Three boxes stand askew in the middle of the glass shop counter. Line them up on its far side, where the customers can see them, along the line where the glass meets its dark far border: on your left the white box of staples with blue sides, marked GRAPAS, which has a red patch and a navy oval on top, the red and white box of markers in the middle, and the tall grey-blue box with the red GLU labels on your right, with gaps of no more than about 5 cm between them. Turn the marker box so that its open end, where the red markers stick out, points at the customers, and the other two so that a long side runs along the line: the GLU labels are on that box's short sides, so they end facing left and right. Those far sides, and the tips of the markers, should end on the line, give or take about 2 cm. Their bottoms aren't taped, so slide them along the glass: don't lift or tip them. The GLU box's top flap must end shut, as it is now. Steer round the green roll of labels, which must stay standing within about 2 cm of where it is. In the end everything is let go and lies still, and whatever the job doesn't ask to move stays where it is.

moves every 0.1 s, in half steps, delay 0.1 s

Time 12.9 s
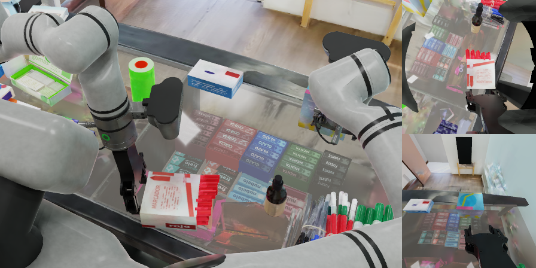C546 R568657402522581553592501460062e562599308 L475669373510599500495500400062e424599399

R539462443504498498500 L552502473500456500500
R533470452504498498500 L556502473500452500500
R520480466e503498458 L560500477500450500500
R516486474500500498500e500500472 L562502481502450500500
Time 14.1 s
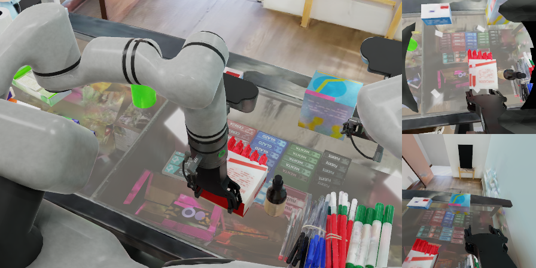C546 R576648389523579557593500463062e565595291 L510669372508599514588500453062e453593376

L537502549520474492500
L525502560522496494500
L523502578522506494500
L525502586522510492500
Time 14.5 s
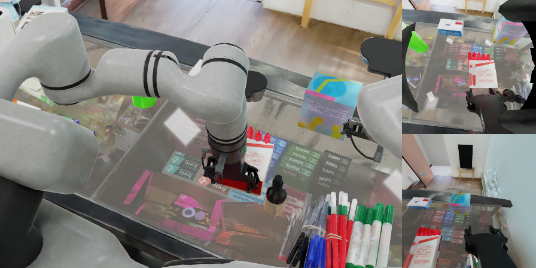C546 R576648389523579557593500463062e565595291 L517669383510595529594500466062e457592369

L529502590524504490500
L533500592526498488500
L531500588524506490500
L525504584522514492500
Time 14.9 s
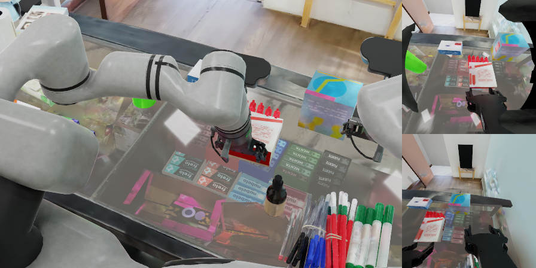C546 R576648389523579557593500463062e565595291 L523668401518588545593500463062e456594372

L523502580520512490500
L525500572520506490500
L523500558518504490500
L519504546516502492500
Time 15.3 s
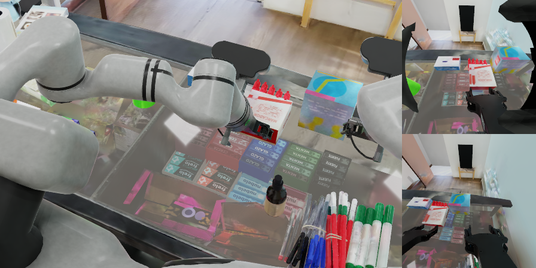C546 R576648389523579557593500463062e565595291 L529668416527578556590500457062e454597375

L514506530510502496500
L512506522508500496500
L506504512
L500504504
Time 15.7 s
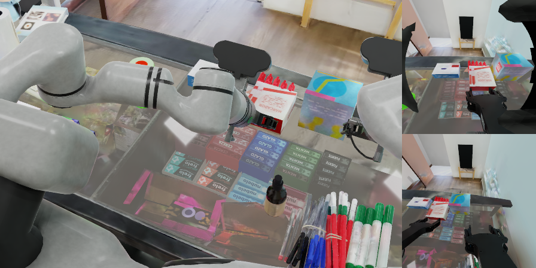C546 R576648389523579557593500463062e565595291 L532668422530573561590500456062e454599375

hold
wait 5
L494490486
L486478472
L476456472496502504500
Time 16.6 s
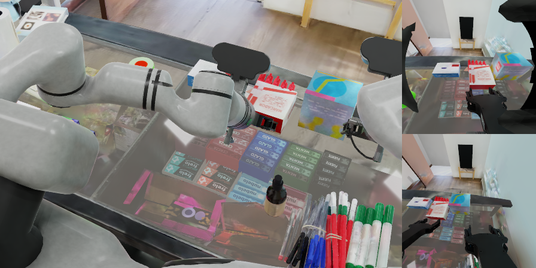C546 R576648389523579557593500463062e565595291 L531667419530573561590500456062e453598376

L468440476492502506500
L470436484492500504500
L476442486492500502500
L482458492494500502500
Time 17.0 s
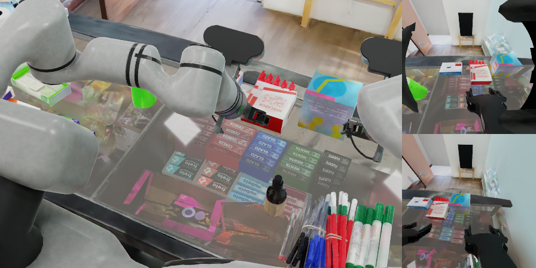C546 R576648389523579557593500463062e565595291 L525658415528577557589500455062e450592380

L488468496
L494484496
L500492496
hold
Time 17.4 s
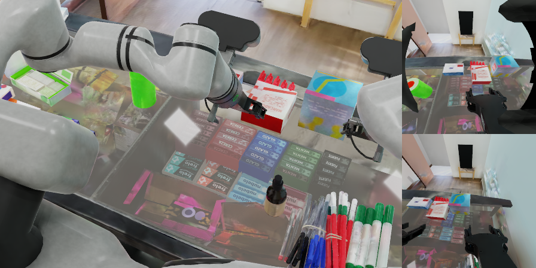C546 R576648389523579557593500463062e565595291 L523653414528578556589500455062e449588381

hold
hold
hold
hold
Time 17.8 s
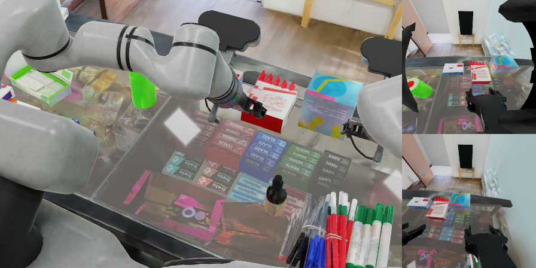C546 R576648389523579557593500463062e565595291 L523653414528578556589500455062e449588381

hold
hold
hold
hold
